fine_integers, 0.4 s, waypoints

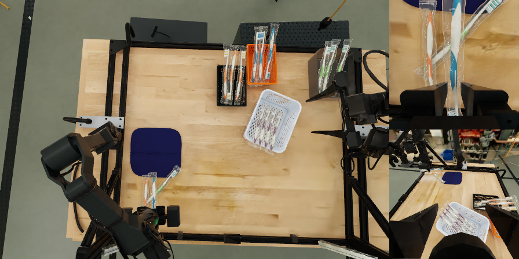R 56 -157 289, -13 84 -52, 99 15 -1, 79. L -254 282 76, -1 -2 -100, 8 -100 2, 18. Camera -48 154 873, 10 0 -100, 3 -100 0
5649,-15671,28861,-14601,-16915,-8079,7926,-25443,28232,7608,31152,1310,-194,1783

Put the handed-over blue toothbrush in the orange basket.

5253,-13889,28295,-14603,-15904,-7726,7299,-18834,21366,12259,26220,-2568,-811,0
